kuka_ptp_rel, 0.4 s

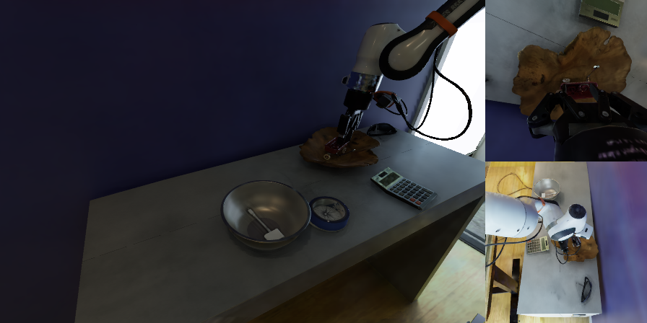R joints -30 39 37 -117 -25 148 6, 584 104 68, 0 16 -99, -28 95 15, 61. Camera 138 763 436, 74 -43 -53, -51 -86 -2

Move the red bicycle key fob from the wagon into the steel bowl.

PTP_REL {A1 0.44, A2 -0.35, A3 -0.34, A4 -0.21, A5 0.15, A6 0.39, A7 0.02}
GRIP(66.3)
